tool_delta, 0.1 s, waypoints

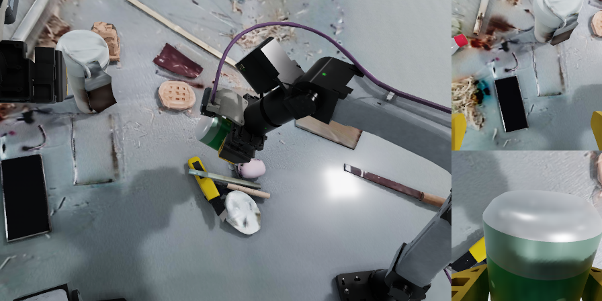R 132 564 342, -38 92 11, 18 -4 98, 62. L -192 389 280, -5 88 48, 99 -2 12, 93. Camera 697, 20 86 47, 97 -23 0

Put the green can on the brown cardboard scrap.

R438542470501481509494 L499503501500500500497
